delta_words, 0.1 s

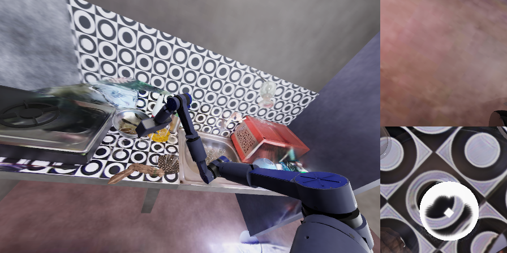R -74 494 517, -31 91 27, 67 0 75, 70. L -456 929 -169, -26 91 33, 79 0 62, 82. Base. Head -41 44. Camera 686, 20 58 79, 95 -32 0

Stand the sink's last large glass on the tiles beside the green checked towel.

R left 3 down 53 near 2 tipright 1 close 13 L right 0 B500500501 E500500
